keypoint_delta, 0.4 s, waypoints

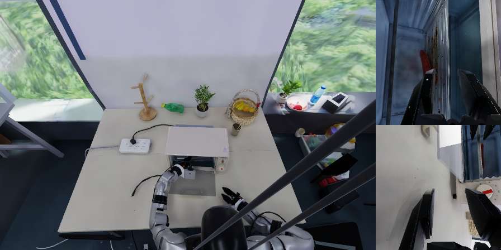R 159 934 319, -60 33 72, 2 -90 43, 39. L -2 895 474, 60 33 73, -2 91 -41, 29. Camera 976, -1 78 62, 100 2 0

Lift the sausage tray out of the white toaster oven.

R500500500501504499501496503 L503500502502473512501527488
